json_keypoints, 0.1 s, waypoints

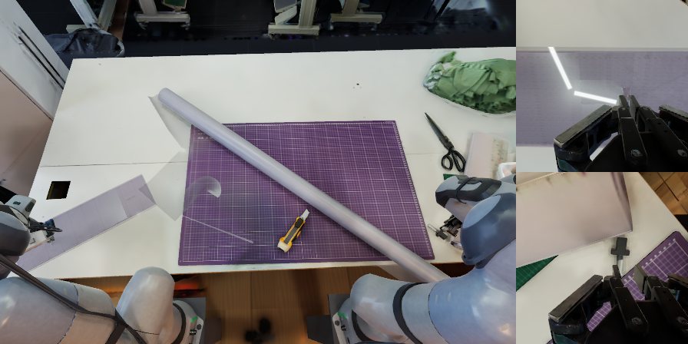R 277 -628 70, 0 0 -100, -71 71 0, 26. L 284 767 21, -1 -1 -100, -51 86 -1, 9. Camera 8 32 1056, 45 -1 -89, -3 -100 0
{"right": {"points": [277.9, -627.0, 189.8, 293.8, -643.9, 69.8, 261.2, -611.2, 69.7]}, "left": {"points": [285.1, 769.0, 141.3, 276.7, 779.7, 21.2, 291.4, 754.9, 21.4]}}

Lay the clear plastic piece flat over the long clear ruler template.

{"right": {"points": [278.8, -626.0, 190.1, 294.5, -643.7, 70.2, 261.7, -610.2, 70.1]}, "left": {"points": [284.8, 773.0, 144.2, 280.1, 781.1, 24.1, 290.1, 763.3, 24.3]}}
